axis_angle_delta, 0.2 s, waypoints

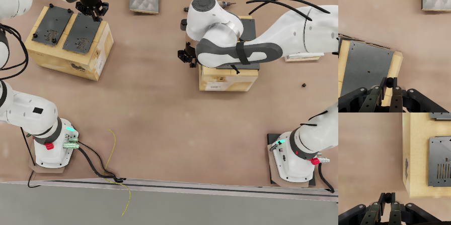R 283 -58 216, -1 -2 -100, 5 -100 1, 16. L 469 363 240, 3 2 -100, 4 -100 -1, 16. Camera -278 22 1205, 33 1 -94, 5 -100 1

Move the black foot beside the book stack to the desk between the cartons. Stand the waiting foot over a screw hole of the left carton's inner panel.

right position: -0.3 5.2 -4.1; rotation: 0.48 -0.17 -0.86 1.8; gripper: 0.0
left position: 1.9 2.2 0.2; rotation: -0.39 0.79 -0.47 2.3; gripper: 0.0
